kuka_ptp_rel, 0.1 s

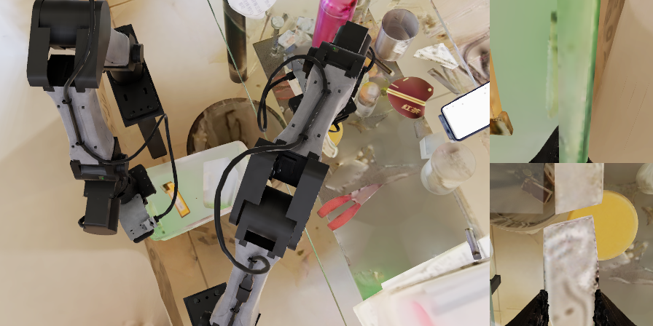R joints 45 123 100 -63 -4 -49, 293 36 216, 0 10 -99, 100 7 0, 30. L joints -113 111 37 -16 -11 -31, -64 48 66, 17 -7 -98, -98 -14 -16, 2. Camera 17 -329 1247, 12 31 -94, 94 -35 0

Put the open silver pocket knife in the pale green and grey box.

R: PTP_REL {A1 0.01, A2 0.03, A3 0.13, A4 -0.13, A5 0.00, A6 0.00}
R: GRIP(0.0)
L: GRIP(0.0)
